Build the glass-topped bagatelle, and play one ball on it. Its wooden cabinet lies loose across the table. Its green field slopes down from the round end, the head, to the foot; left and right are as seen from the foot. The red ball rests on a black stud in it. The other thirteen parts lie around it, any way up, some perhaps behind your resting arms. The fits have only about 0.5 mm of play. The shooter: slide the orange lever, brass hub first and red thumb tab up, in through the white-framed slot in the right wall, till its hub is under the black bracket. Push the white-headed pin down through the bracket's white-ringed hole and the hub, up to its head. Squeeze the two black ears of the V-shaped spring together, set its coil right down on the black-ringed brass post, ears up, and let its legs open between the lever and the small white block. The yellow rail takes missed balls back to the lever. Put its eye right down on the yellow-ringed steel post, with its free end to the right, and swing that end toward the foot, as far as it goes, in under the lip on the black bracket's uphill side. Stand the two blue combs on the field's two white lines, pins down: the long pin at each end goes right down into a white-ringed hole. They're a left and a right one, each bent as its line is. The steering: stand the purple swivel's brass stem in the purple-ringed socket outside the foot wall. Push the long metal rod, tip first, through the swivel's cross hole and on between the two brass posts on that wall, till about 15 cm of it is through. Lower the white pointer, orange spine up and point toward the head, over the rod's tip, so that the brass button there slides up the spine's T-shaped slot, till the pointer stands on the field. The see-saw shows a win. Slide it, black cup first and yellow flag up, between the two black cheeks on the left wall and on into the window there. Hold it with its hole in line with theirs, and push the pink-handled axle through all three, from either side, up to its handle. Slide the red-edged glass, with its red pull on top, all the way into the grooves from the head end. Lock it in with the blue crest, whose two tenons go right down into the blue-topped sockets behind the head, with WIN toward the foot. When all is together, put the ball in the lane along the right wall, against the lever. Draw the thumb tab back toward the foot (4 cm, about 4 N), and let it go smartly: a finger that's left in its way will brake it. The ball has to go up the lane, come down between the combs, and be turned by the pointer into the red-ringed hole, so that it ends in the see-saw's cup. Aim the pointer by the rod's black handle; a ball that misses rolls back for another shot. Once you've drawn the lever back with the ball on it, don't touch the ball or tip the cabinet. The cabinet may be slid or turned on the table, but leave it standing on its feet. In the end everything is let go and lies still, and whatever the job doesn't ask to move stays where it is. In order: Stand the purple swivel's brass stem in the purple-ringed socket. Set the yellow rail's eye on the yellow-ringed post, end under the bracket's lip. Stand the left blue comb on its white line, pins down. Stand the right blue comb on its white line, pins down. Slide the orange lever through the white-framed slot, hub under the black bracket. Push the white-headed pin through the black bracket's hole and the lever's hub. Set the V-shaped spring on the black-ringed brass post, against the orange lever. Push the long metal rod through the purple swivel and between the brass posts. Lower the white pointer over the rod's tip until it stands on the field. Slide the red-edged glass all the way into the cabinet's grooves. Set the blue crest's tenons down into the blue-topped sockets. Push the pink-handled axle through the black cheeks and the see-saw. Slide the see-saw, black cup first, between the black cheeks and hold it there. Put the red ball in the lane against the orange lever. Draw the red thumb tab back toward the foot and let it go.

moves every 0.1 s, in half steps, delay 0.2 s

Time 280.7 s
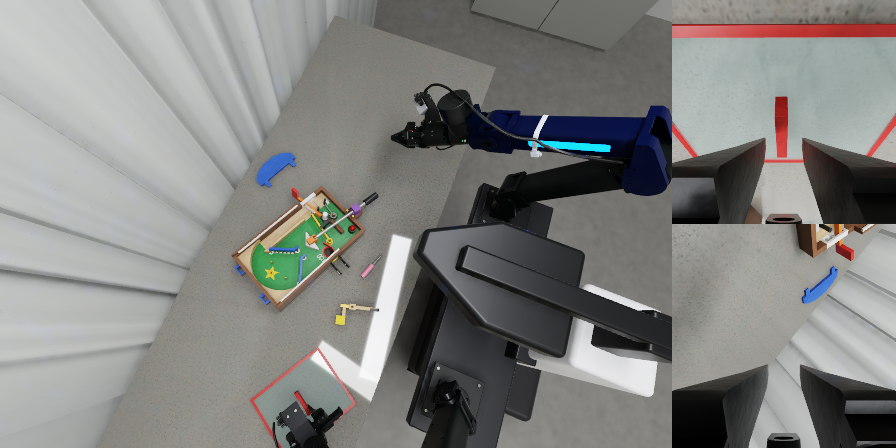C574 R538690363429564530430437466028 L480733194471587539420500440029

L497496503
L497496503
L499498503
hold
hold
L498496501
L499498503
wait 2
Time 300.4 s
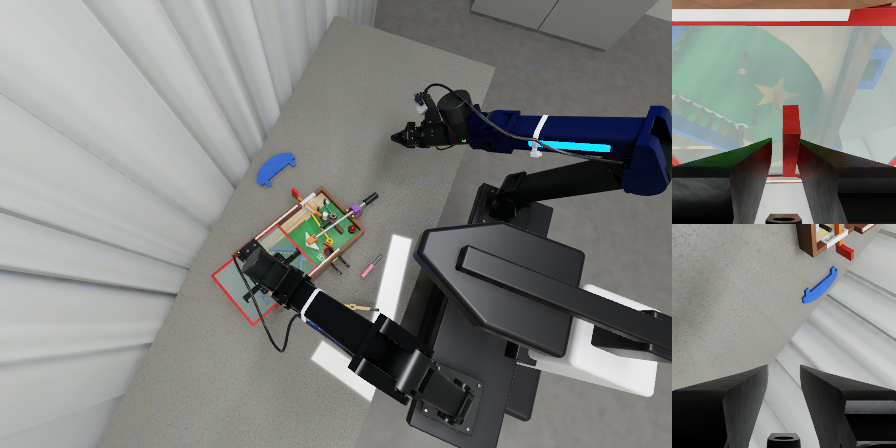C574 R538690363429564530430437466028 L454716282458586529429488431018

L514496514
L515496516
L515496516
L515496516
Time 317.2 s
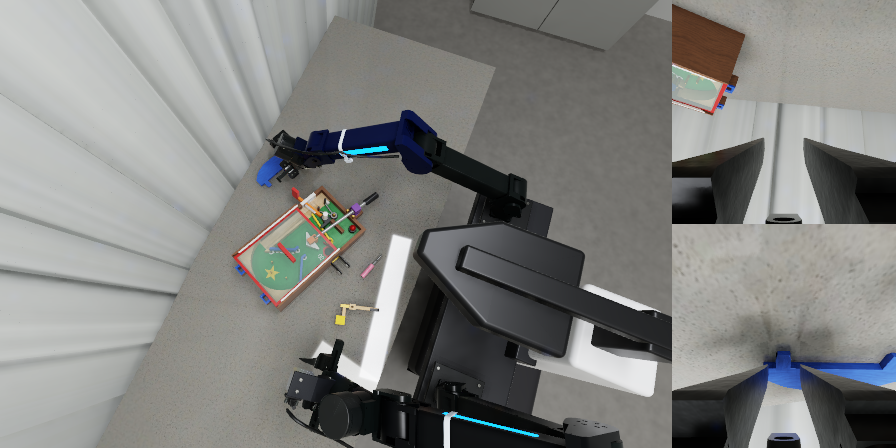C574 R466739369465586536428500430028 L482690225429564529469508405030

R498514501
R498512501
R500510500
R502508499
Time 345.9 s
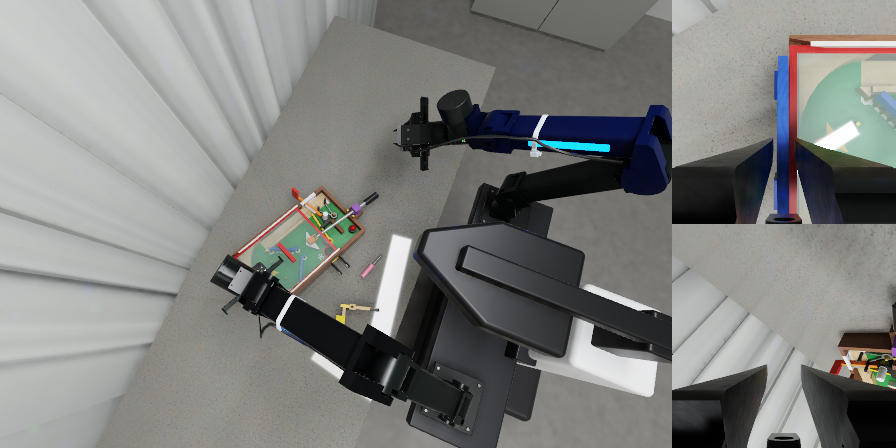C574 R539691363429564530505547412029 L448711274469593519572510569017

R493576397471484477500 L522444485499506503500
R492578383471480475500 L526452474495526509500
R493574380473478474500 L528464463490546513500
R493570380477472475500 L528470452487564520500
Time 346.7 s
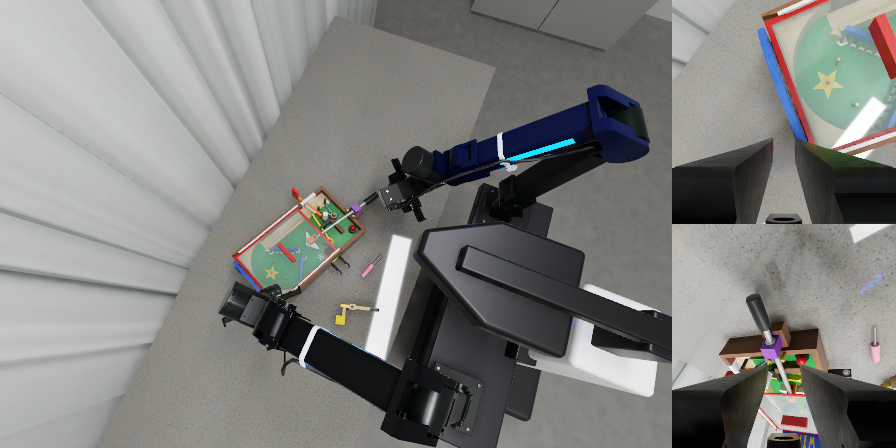C574 R535713323446584490541516410029 L457699261466591524591525533017

R487554376487458488500 L538466438476574548500
R489556390488462492500 L541468434471570552506
R490556405490466496500 L544470433468566556505
R491548439495478498500 L548472431463560558505
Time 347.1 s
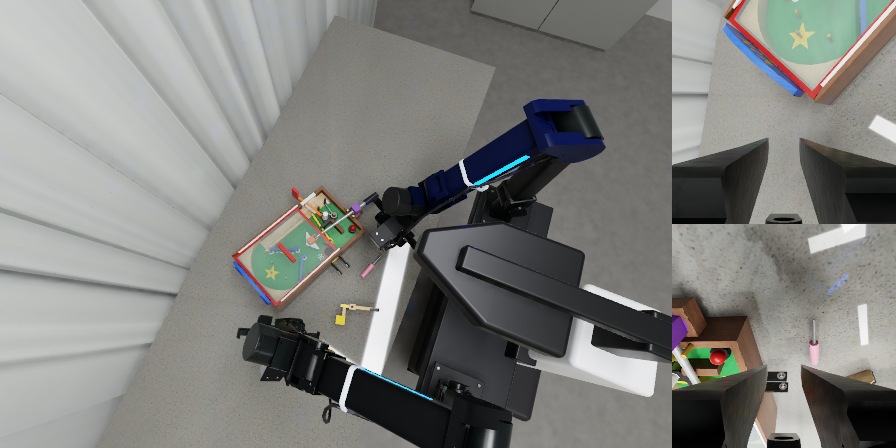C574 R532725300460587471564504423029 L466695247456585529586549487025

R492542462496488500500 L551472432462556560500
R497524486 L526478462475536540500
R501510493 L501482491489518522500
R505502496 L493486505496508510500
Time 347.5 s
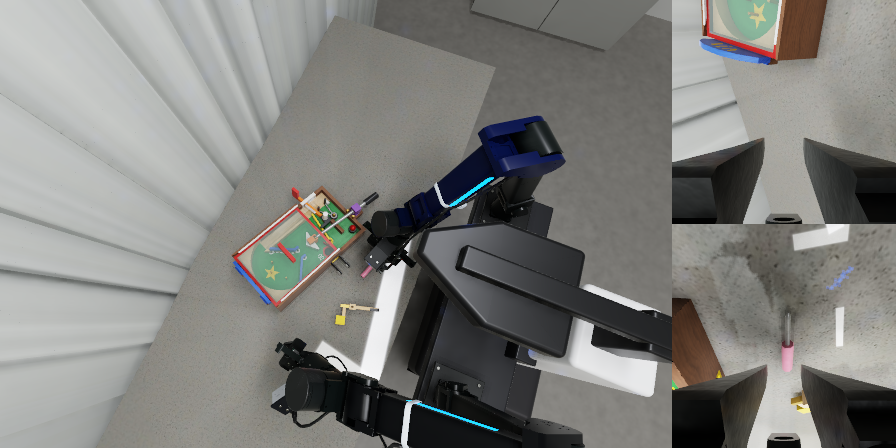C574 R529733289465586464573501431029 L476693233441575530557565449030

R507504497 L497488503499504507500
R508506499 L496488501500502506500
R508506499 L496488501500502506500
R508506499 L496490501
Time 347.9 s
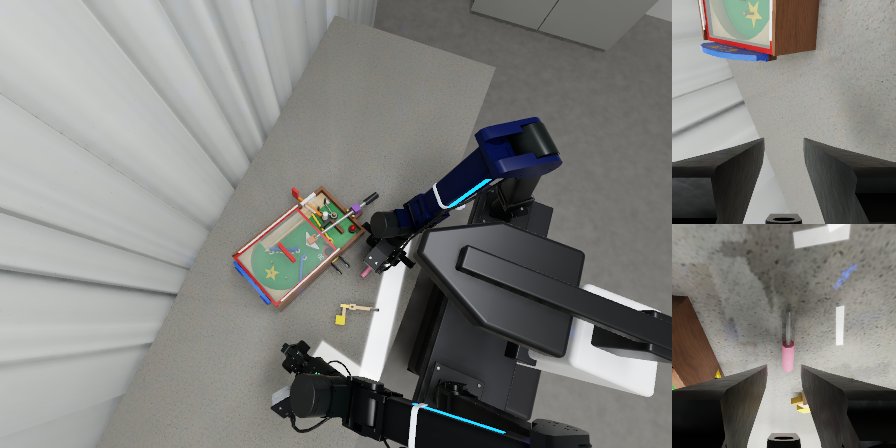C574 R529733289464586463573501431029 L477692232440573531551565445030

R510506498 L496490501
R510506498 L494488502
R508504499 L494488502
R508504499 L494488502
R508504499 L494488502
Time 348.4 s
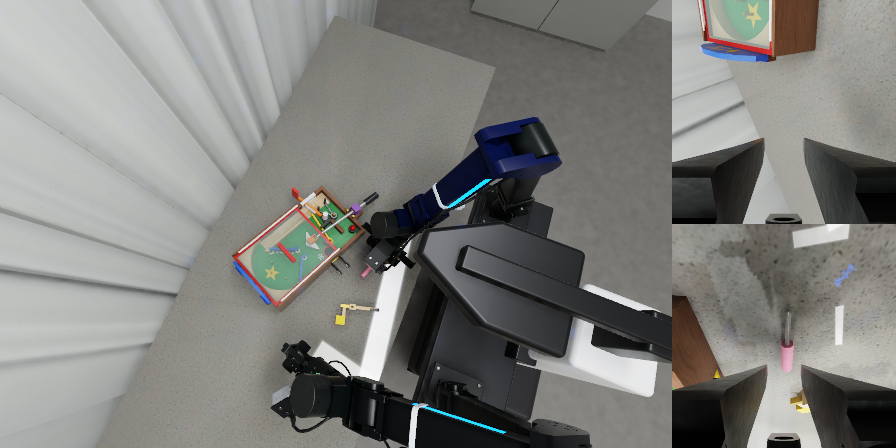C574 R529733289464586463573501432029 L477692233440574531551565444030

R508504499 L494488502
R508504499 L496490501
R506504500 L498494501
R504504500
R504502500
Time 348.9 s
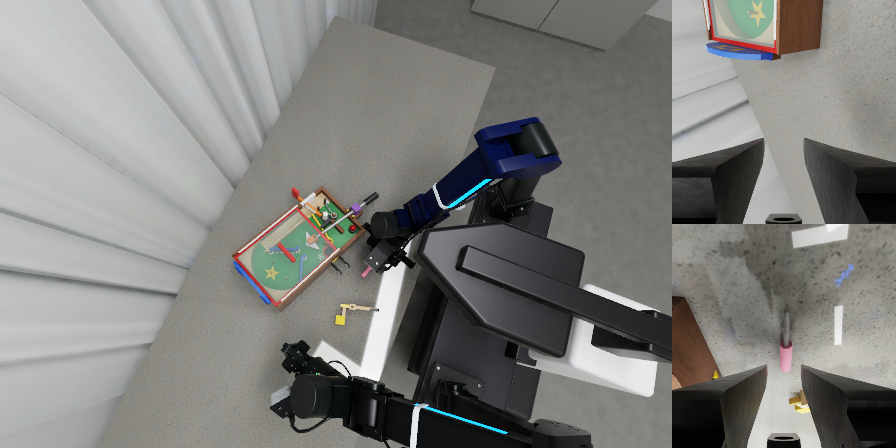C574 R529734289465586463573500432029 L476691233438572532549567444030

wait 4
R500504500 L521498477485510517500
R499508498 L544496453473522534500
R497506499 L533494459476520531500
R496502500 L515494479482514520500
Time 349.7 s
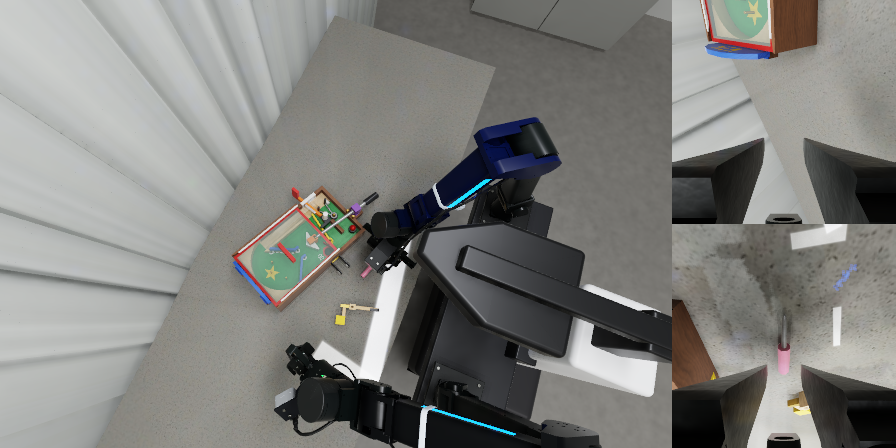C574 R530734289466586463574500432029 L479691230435569531543567439030

R490514491 L502494495491508510500
R483530483501498502500
R481530484
R481522490
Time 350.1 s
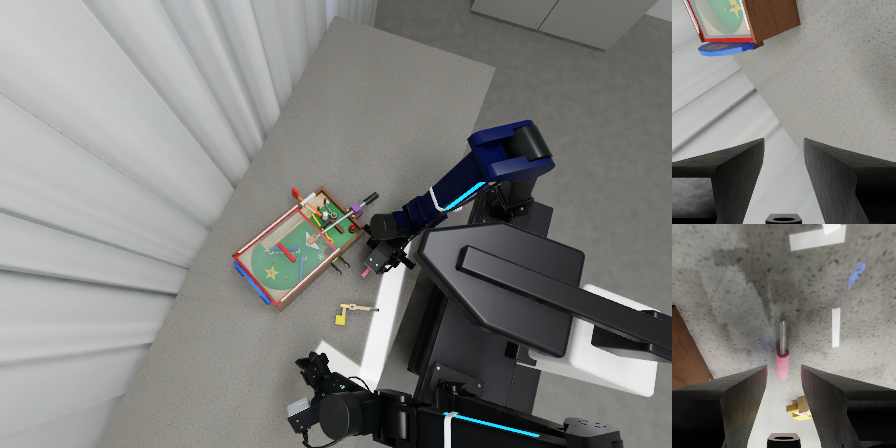C574 R530737288467586462574499433029 L482690225429564529530564430030

R484514493
R488510496
R489504500
R492500501
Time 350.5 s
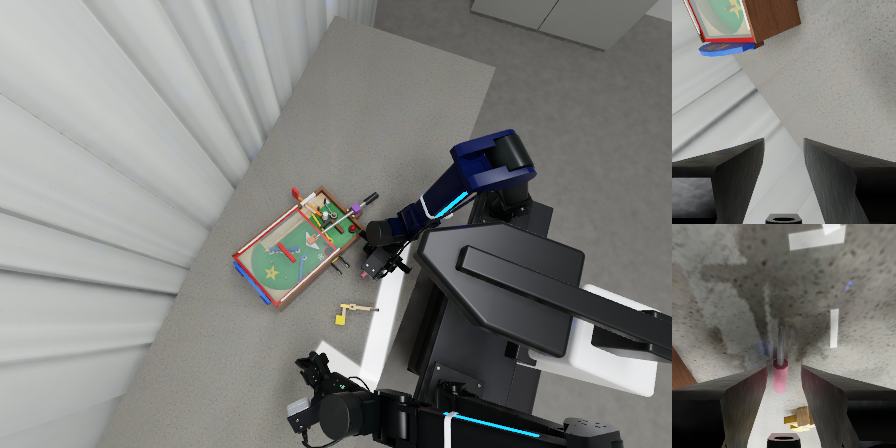C574 R528741285467586462575500434029 L482690225429564529530564429030

R494500502
R494500502
R494500502
R494500502
R494500502
R494500502
R496500501
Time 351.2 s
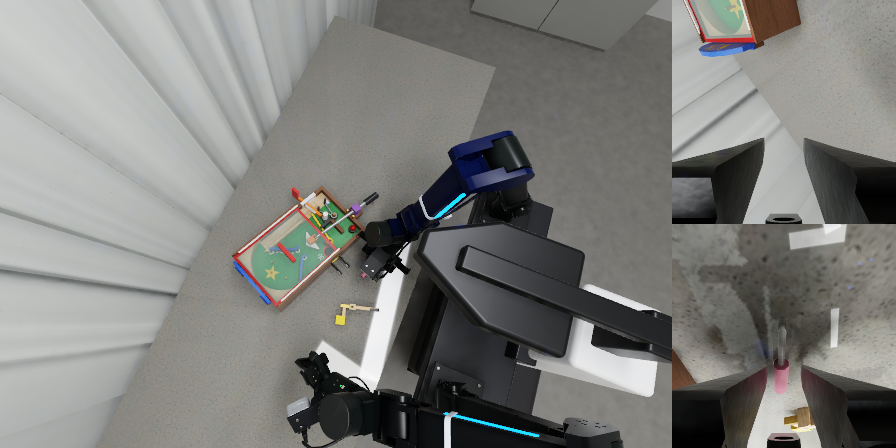C574 R527742285466586462575500434029 L482690225429564529530564429030

hold
hold
hold
R498500501500500500471
R500500500500500500471
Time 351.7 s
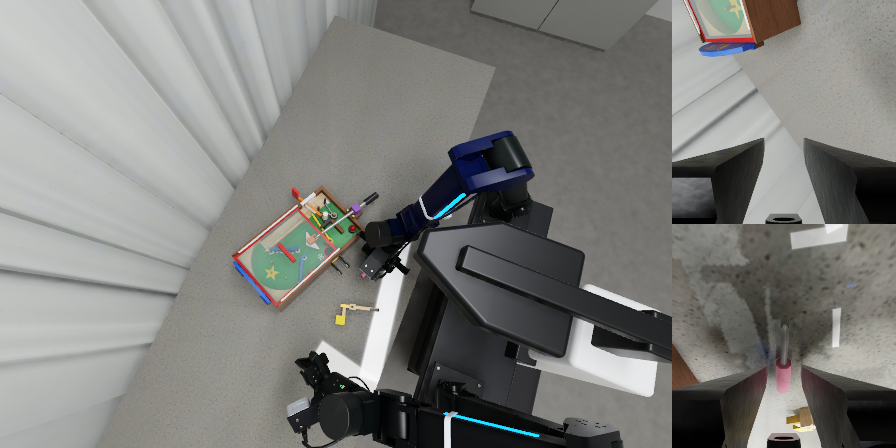C574 R527742285466586462574500433029 L482690225429564529530564429030

R500500500500500500485
R500500500500500500489
R500500500500500500489
R500500500500500500489
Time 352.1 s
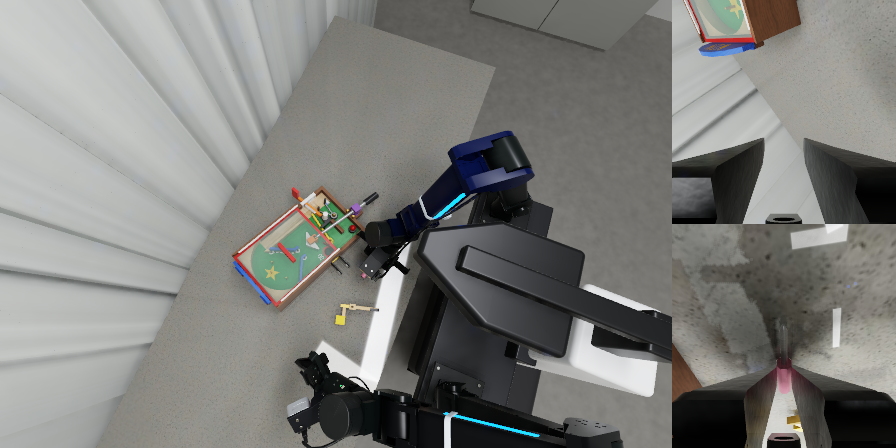C574 R527742285466586462574500433012 L482690225429564529530564429030

R500496500
R500492500
R500494500
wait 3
R500486500
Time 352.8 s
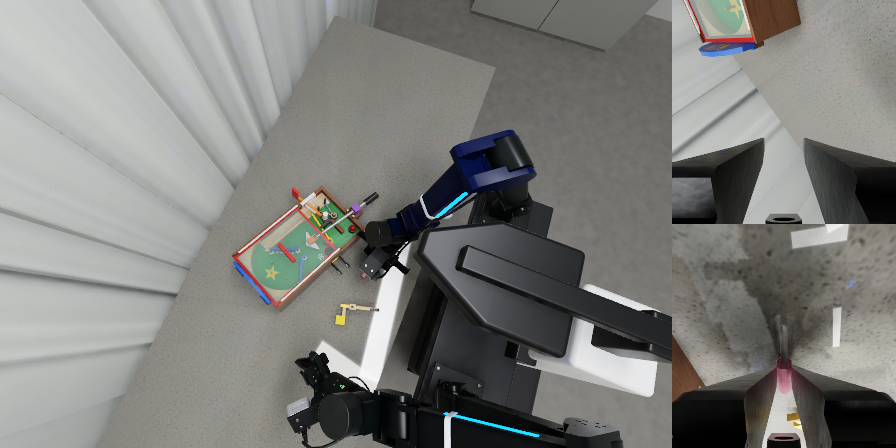C574 R527741285466586462574501433012 L482690225429564529530564429030

R500474500
R501462504501506497490
R508458510500512496490
R517472526502534488490
R527490541503552481490
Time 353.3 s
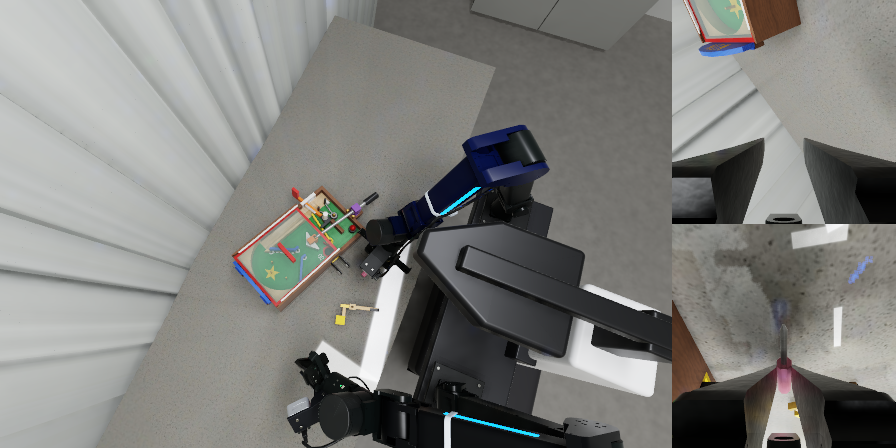C574 R527735286465586463573500432012 L482690225429564529530564429030

R535506555504568477490
R533510562503578480490
R534510568505582485490
R533508571504584490490
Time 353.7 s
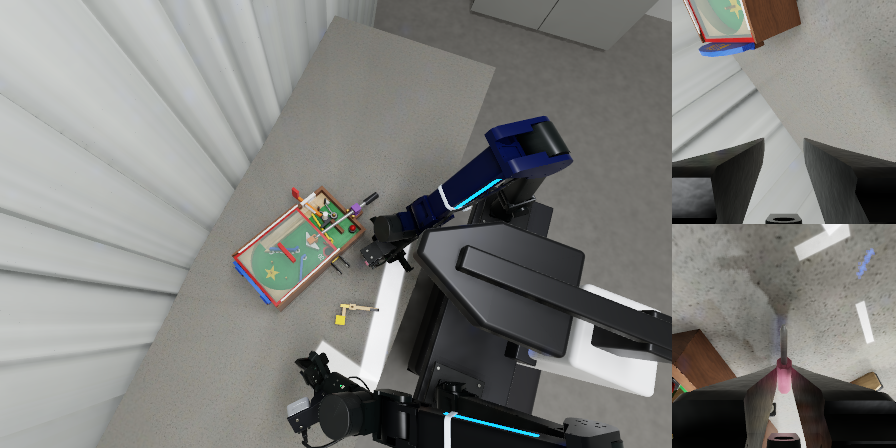C574 R531733293464590477546496411012 L482690225429564529530564429030

R533504573504586494490
R532502575506586498490
R534500579507586501490
R536498580509584505490
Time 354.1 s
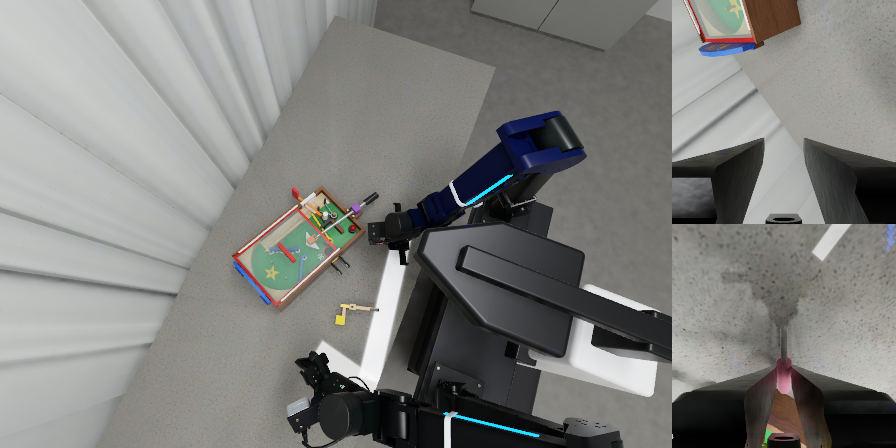C574 R537734305464593499496497400012 L482690225429564529530564429030

R537496582511584511490
R537494582512584515490
R533498573512574515490
R530504564512562515490
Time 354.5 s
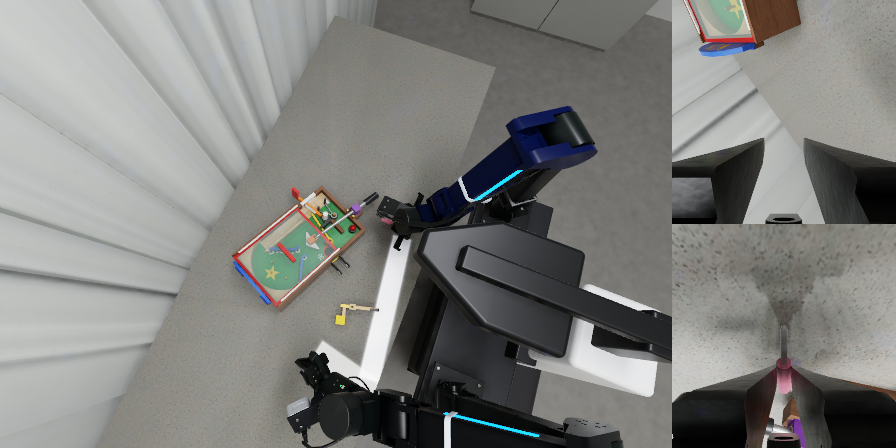C574 R543734319465591522447500415012 L482690225429564529530564429030

R519518542508540510490
R509528527507522506490
R500522515504508505490
R498510512506504504490
